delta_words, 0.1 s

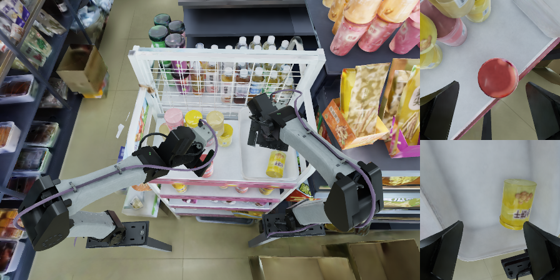R 194 757 370, 19 91 36, 96 -10 -25, 79. L -45 757 331, 55 67 50, 68 -2 -73, 86. Camera 896, -1 89 46, 100 1 0

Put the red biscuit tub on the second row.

R right 27 down 6 near 18 tipnear 6 cw 3 tipright 6 close 1 L right 11 down 7 away 1 tipaway 2 cw 1 open 1
